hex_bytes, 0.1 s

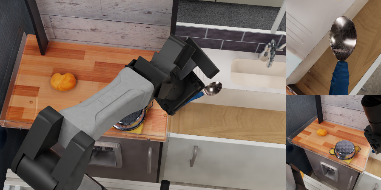R 72 963 450, 43 85 29, 55 0 -83, 20. Camera 1128, 0 90 44, 100 0 0

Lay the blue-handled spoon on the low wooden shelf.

87385291F7848328BAE0E
